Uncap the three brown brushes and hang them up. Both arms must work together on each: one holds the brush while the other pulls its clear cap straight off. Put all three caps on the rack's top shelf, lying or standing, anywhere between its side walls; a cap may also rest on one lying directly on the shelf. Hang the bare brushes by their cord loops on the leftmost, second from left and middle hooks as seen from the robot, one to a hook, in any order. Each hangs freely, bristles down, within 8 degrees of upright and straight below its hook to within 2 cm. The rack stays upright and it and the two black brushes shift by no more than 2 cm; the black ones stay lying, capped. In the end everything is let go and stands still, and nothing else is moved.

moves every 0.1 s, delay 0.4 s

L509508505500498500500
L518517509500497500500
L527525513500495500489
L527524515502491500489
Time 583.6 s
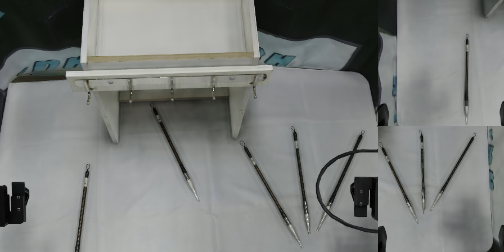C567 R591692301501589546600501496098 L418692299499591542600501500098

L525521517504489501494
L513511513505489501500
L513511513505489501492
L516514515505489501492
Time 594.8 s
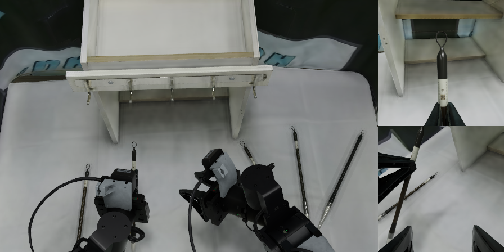C567 R504718311421544543559535573052 L475720318518534592598491484007

R463483503510490513494 L501430502527513494494
R465475505511491513494 L504431500527513494494
R464473505511491513500 L502433501526512494494
R469477503509492511500 L502437500524511495494
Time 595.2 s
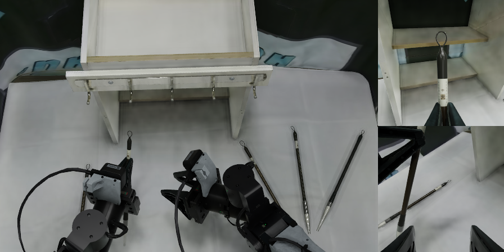C567 R492724312414536536549535580048 L473710323528518594596493473007

R475479501508493510500 L504441499522510495494
R479480501507494509500 L505442498521509495494
R482481501506494508500 L504442497521507495494
R483482501505495507500 L503444497520506495494
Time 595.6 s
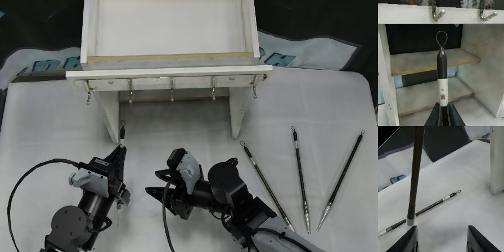C567 R483724314410529532541534585043 L471702326537505593593495463007

R484483500505495507500 L502445496519506495494
R484484500505495507500 L501446497519505495494
R484486500504495506500 L501446496519505496494
R486485500504496506500 L501450495517504496494
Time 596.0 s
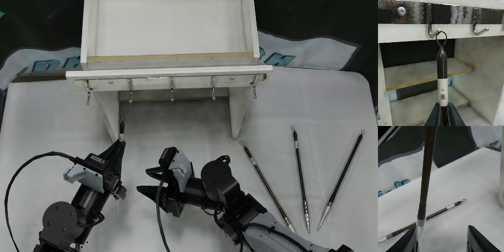C567 R479724315408524529536532587043 L472698327543498590590496457007

R488484499504496505500 L501453494516503496494
R491484498504497505500 L502455493514502496494
R491484498504497505500 L502457493514502496494
R492486498503497504500 L501458493513501496494
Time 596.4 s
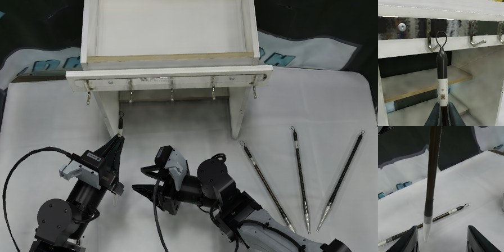C567 R477724316406522528534532589043 L471695329546493588589498454007

R492486498503497504500 L501459493513501496494
R493488499502498504500 L500463493512501496494
R496493499502499502500 L500472493509501497494
R498498500 L500483494505501498494
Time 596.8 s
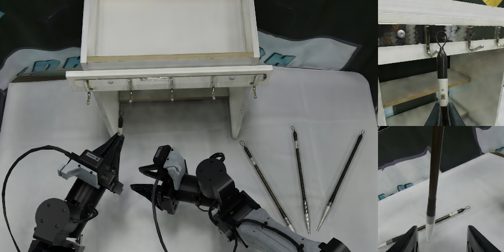C567 R476723316406521527533532589043 L472693329547490588588498452007

L500492497
hold
L501503501
L501504501
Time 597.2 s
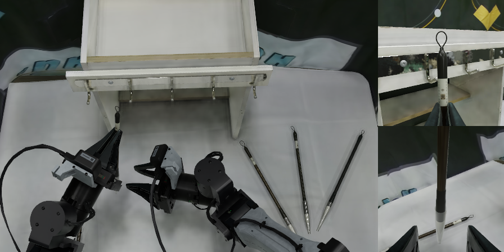C567 R474720315405517526530530591043 L472684328547481586588500452007

L500503501
L500504501
L500503501
L500504501
L500503501
L500503501
L500502501
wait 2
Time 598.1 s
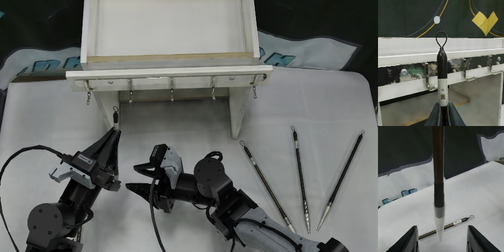C567 R474720315405517526530530591043 L472682327548479585587501451007

hold
hold
R491502501499500500493
R482502502498500499493
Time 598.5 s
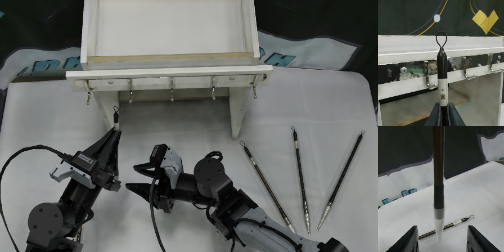C567 R474720315405517526530530591043 L472683328548480585587500451007

R474504503498500499490
R472505503497500498493
R483505503497501498491
R494505503497502498494
R501505503497502499500
R502503503498502499500
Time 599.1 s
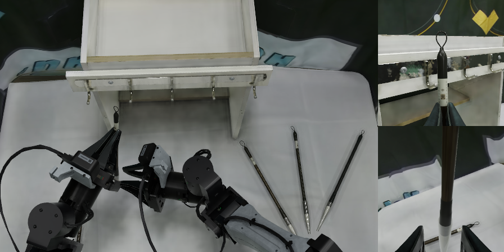C567 R468720315404517523528530591033 L472683328548480586587500451007

R502502502
R502502502
R501501502498501500495
R501501501499501500495
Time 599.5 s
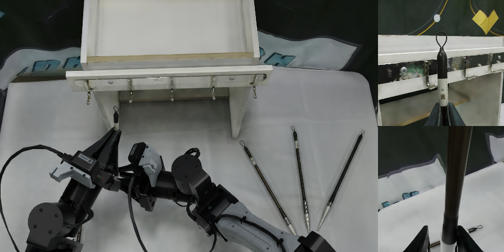C567 R464721316404518523528530591024 L472683328548480585587500451007

hold
hold
hold
hold
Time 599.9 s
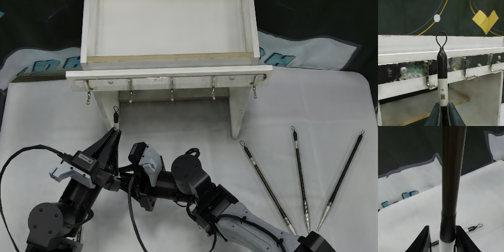C567 R464721316405519524529531591021 L472683328548480585587500451007

R501500500500500500480
R501500500500500500480
R500500499500499500490
R500500499500499500490
R500500499500499500490
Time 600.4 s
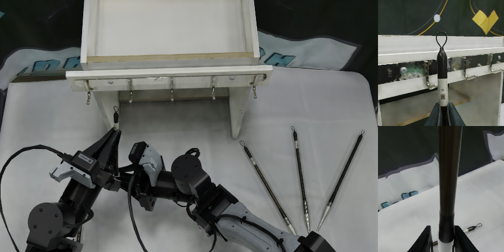C567 R464721317405519525530532590016 L472683328548480585587500451007

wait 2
R499510496
R497521493
R496532490
R495542488
R494550485 L498496499
R494554484501499497490 L497493498502499498494
R500536488 L498494498
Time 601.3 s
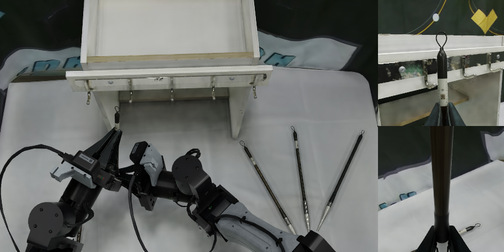C567 R464722317405518525530532590012 L472684328549480585587501450007

R506515494505502502490 L499496498
R517490497507505503490 L499497498
R525476498507507502490 L500498498
R531461499508509502490 L498501499501497500494
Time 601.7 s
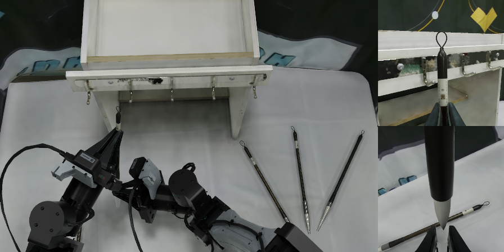C567 R463737312405522522529535589012 L472684328549481585587500450007

R530445501510511503490 L496505500500495501494
R532444504510512502490 L493509501500492501494
R526464505507510500490 L496512500499494501494
R527473507505511498490 L494517500499492501494
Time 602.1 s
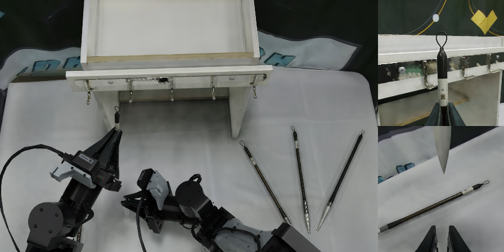C567 R468743308406524524531535588012 L472683328548479585587500451007

R528477509503512496490 L492521501498489502494
R533471509503513496490 L490524501498486502494
R527471509504511497490 L492523502498488502494
R527471511504511497490 L490524503497487502494
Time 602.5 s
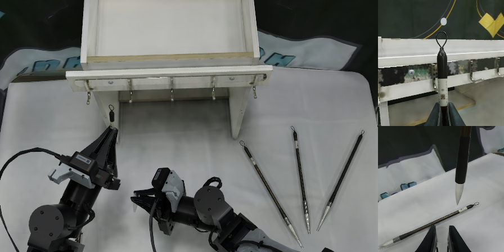C567 R475726307407518532536529589012 L470682328542477588590500457007

R528476512503511496490 L489526504497486502494
R531472514503512495490 L488529504497485503494
R526473512504511497490 L490527504497488503494
R525468513505511497490 L489526503497487503494
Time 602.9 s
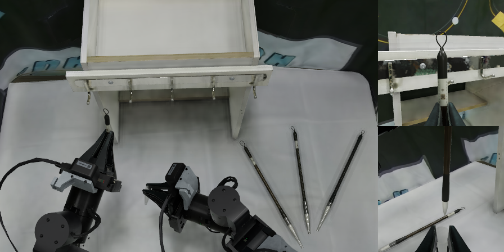C567 R482717308410518540544527586012 L468684327534476591594500465007

R525464515505511497490 L489524502497486502494
R528458518505512497490 L489527502497485502494
R524461515505510499490 L491526502496488503494
R524462513505510498490 L490525501497489503494
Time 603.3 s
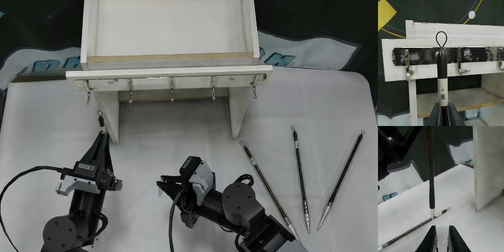C567 R490710311415520549553524582012 L464689328520476595598500479007

R526466513504511497490 L491522500497489503494
R529461516505512497490 L492524501497489503494
R525463513505510498490 L494523501496491503494
R526462512506510498490 L496519500496494503494
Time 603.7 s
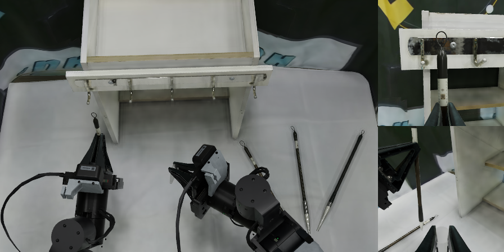C567 R497700315420520556560521578012 L461692329508476597600499492007

R527463512505511497490 L498516499496497503494
R531459514505512497490 L501515500496499503494
R526462511505511498490 L503517500496500504494
R527462510506510498490 L504517501495501504494
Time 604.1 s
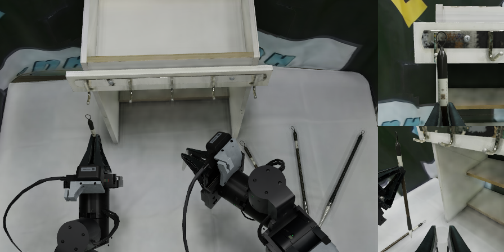C567 R503692318425520563566518573012 L459695329499475597600499501007

R528463510505511497490 L504516501496501504494
R532458513505512497490 L503510501497501502494
R528462510505511498490 L502507501
R527464510505510498490 L502503501
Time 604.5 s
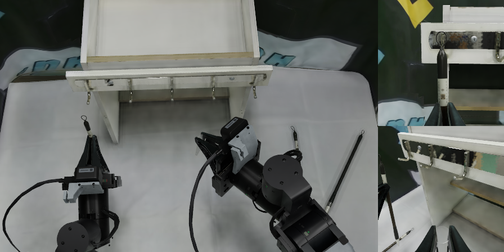C567 R510681323431520570573515567012 L457695329495475597600499505007

R527467512504511497490 L501502501
R529461516505512497490 L501502501
R523468514504510497490 L501502501
R519474519503510497490
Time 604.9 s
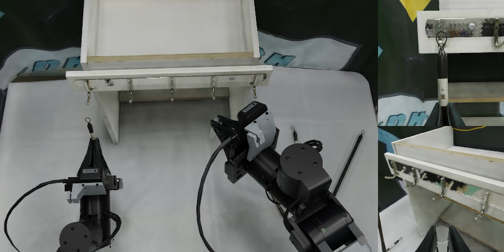C567 R516672326437518576578512562012 L458698329496478597600501505007

R517478524502511497490
R519472529502512497490
R517476522502511497490
R511478525503510498490 L498500502
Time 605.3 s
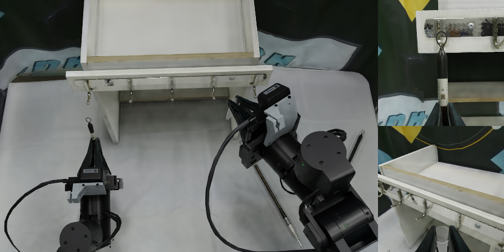C567 R523659330445514582583509555012 L458698329496478597600501504007

R505482530503509498490 L497499504
R501481539503510499490 L497499506
R503487531502509499490 L497498506
R503489530502508499490 L495496507
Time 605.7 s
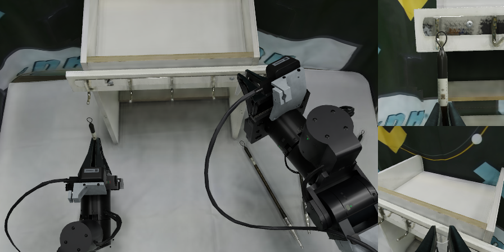C567 R526651338452513586588507548012 L458699329497478598600502504007

R503489528502507499490 L495493508
R502487530503507500490 L495492508
R502492527501506499490 L497491507503500498494
R503497522500505499490 L498491505503500498494
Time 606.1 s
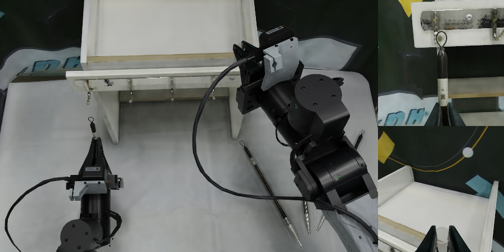C567 R524647349456512589590506543012 L458700330498480598600503503007

R505498518500505499490 L498490504503500498494
R506499515501504499490 L498488503503499498494
R505499513501504499490 L497488502503499498494
R505498512501504499490 L498491502502499498494
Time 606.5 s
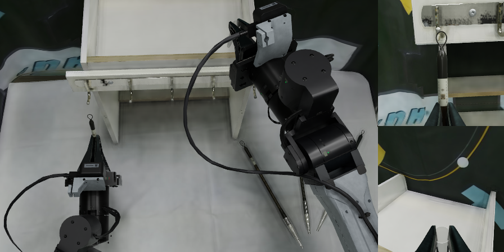C567 R523644358459510591591505541012 L457701332498481598600504503007

R504497511501503499490 L498495500
R505497511501503499490 L498497500
R506498511501503499490 L498497500
R505499508501503499490 L498497499
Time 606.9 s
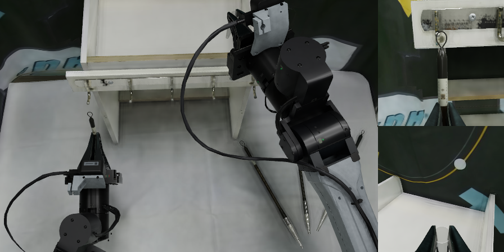C567 R522645363460510591592505539012 L457700333498479598600503503007

R505500505500503499490 L499497499
R505499503 L499497499
R505497502 L499497499
R505497502 L499497499
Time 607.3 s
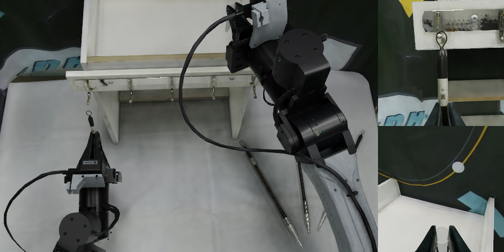C567 R522644365461510591592505539012 L457699333498479598600502503007

R504498502 L500498499
R504498502
R504499502
R502499502
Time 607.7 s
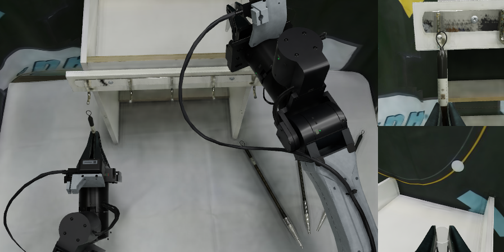C567 R522645366461511591592505539012 L457699333498479598600502503007

R502500501
hold
hold
hold
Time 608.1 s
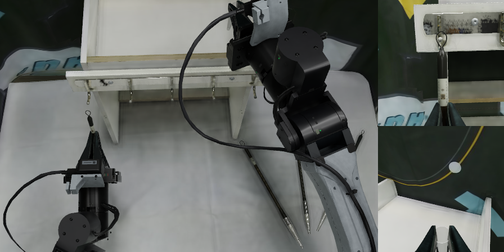C567 R523644366462510592593505537012 L457699333497479598600502503007

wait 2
R499510500497500498490 L500501503
R500519500493500497490 L499502506
R500529501489500495490 L499502508500499501494
R500535501487500494490 L498504510
R499539502486500493490 L498507508
R499539502486500493490 L498507506
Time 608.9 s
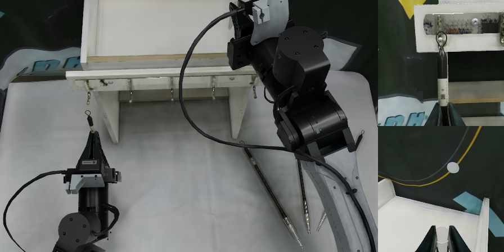C567 R524645366463511592593504536012 L457698333497479598600501503007

R499533501488500494490 L499506503
R500526499490500496490 L500506503
R501519498492500497490 L500506503
R501514499494500498490 L500506503
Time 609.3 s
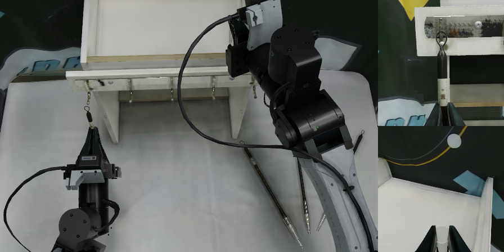C567 R524654367464524590593504536012 L457698335496478597600501504007

R500508500496500499490 L499505503
R499505500 L499501501
R499502500
hold
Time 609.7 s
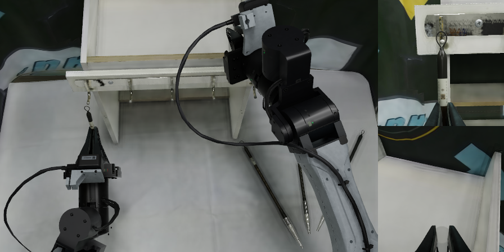C567 R524663367466535587593503535012 L457698335496479598600501504007

R499499500499499500516 L501499503
R499499500500499500516 L501500506500499500494
R503493490500499500513 L501500508
R508490479 L500502508
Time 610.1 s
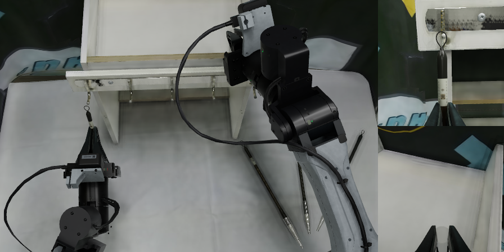C567 R524664366466538586594503535012 L456699335496479598600502505007

R514488465498500499500 L499502506
R518486452497499499500 L498502506
R518486449497499499500 L499502506
R516491449497499499500 L499502504
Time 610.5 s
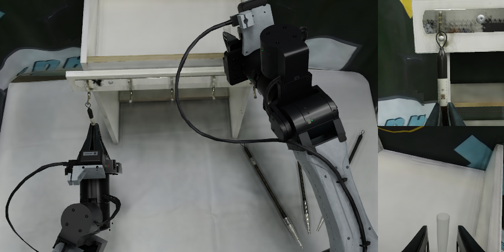C567 R524664367466538586594503535026 L457699337496478598600502505007

R515499451496499499500 L500502502
R515507452494499498500 L500502501
R508504466496499498500
R507510469496499498500
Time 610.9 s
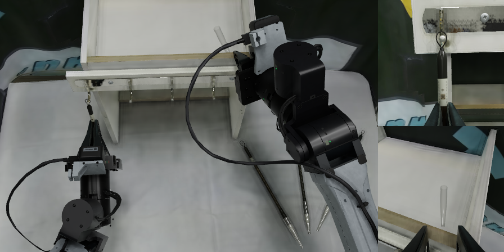C567 R529663354467543584594503535026 L457699339495478597600502506007

R509519470494499497500
R513527466492499496500
R513527470492499497500
R514529474493499497500
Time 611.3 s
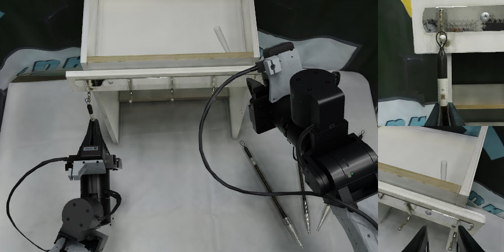C567 R534665342468548582594503535026 L457699339495478597600502506007

R513534478492499496500
R513538484492498496505
R512537489492498496505
R511536491493498497500
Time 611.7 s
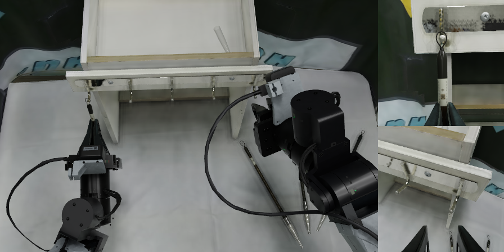C567 R537674335470556577594502535026 L457699339495478597600502506007

R505520493497497499500
R505519493497497500500
R505520494497497500500
R508530494496497499500
